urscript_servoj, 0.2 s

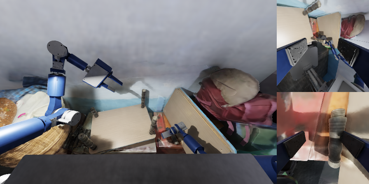R joints -80 87 73 -52 -10 50 6, 470 -292 -70, 26 -16 -95, 27 -94 23, 86. L joints -140 -96 101 -91 -54 114 -49, 550 134 500, 1 -70 -71, 2 -71 70, 69. Torso joints 384. Base. Camera 118 -2 889, 70 0 -71, 0 -100 -1
servoj([-1.3936, 1.5266, 1.2666, -0.9078, -0.1768, 0.8648, 0.1044]) # right
rq_move(1) # right
servoj([-2.4368, -1.6729, 1.7620, -1.5850, -0.9431, 1.9932, -0.8473]) # left
rq_move(51) # left
set_torso([0.384])
set_base([0.000, 0.000, 0.0000])

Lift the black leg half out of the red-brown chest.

servoj([-1.3974, 1.4819, 1.2756, -0.9347, -0.0546, 0.8740, 0.0146]) # right
rq_move(0) # right
